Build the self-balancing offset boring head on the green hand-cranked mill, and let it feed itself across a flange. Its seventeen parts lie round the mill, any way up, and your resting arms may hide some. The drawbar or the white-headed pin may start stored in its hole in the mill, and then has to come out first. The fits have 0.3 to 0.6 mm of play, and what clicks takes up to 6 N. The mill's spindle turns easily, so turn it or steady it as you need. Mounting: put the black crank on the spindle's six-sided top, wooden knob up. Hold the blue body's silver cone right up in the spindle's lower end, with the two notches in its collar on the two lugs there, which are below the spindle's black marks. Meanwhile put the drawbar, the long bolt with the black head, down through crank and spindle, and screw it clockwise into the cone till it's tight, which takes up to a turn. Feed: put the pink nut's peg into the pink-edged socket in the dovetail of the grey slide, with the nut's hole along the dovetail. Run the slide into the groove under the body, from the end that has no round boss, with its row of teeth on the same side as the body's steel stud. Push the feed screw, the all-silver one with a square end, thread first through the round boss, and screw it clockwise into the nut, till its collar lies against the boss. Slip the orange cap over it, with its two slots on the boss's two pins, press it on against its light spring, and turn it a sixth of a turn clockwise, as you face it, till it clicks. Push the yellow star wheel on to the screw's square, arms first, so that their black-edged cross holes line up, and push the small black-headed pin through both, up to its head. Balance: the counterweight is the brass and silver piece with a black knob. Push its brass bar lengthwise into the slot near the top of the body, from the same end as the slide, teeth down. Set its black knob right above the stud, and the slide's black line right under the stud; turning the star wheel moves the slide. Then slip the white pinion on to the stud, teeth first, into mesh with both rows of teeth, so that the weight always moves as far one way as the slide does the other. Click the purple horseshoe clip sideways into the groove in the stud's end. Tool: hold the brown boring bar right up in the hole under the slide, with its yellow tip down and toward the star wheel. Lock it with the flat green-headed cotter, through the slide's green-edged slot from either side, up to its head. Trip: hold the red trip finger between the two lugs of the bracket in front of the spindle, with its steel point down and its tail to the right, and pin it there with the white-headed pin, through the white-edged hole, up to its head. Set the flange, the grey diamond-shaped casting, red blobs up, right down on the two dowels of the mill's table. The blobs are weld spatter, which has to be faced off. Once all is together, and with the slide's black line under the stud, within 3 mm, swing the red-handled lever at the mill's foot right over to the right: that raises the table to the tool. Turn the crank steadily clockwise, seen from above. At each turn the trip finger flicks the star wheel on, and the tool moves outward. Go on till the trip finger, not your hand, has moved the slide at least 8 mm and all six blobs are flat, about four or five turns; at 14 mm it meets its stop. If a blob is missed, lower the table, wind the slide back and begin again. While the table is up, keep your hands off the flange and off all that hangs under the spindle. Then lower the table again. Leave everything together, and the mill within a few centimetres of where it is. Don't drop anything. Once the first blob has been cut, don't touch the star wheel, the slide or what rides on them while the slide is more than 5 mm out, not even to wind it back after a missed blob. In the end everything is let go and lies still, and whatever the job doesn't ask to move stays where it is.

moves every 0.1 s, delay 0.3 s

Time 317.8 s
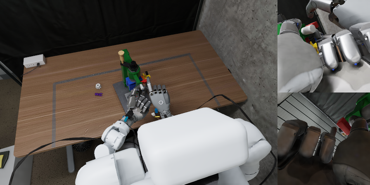C557 R511679383476493597491599505034e599695283 L501679372536439570564571529030e476691229

R528472520475483495500e584438524 L503501493
R515467518476482495505
R507465516476482495505
R498466515476482494505
R493465515477482494500
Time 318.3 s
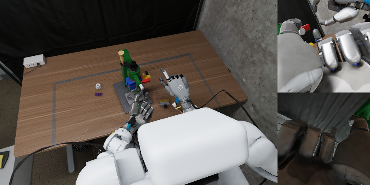C557 R527674394456535583498592460036e628676287 L504680366536439571565571528030e478687222

R485464514477482494500
R481464516477483495500
R472462516478484495500
R465463516478484495500
R454465513478483495500
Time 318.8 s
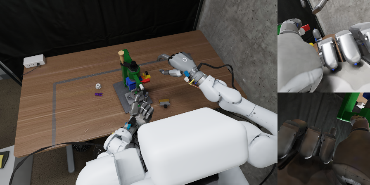C557 R521664400440571536523559422040e641651304 L504679365536439570565571528030e478687221

R449471513478483494500e461513584
R436472507471482495500e438549595
R413462503464477495500e410552613
R400457492465474496500e401539616
R391455481468471496500e395521613
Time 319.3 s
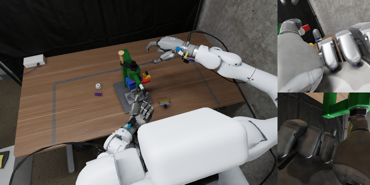C557 R511656407441581503538531413040e635640330 L504679365536439570565571528030e478687221

R401458472477472496500e410505594
R421463469486477496500e430492570
R449471476494484496500e456487543
R480482491500494499500
R498494503
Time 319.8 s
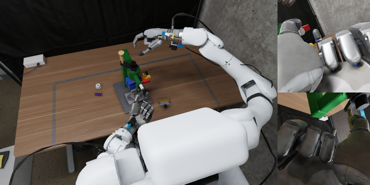C557 R488649407446576464556500417040e618653351 L504679365536439570565571528030e478687221

hold
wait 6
R494507501 L503505499503502505500
R488514502 L506510499506505511500
R486518500 L511518498509510519508
R487518499 L512522499512512524508
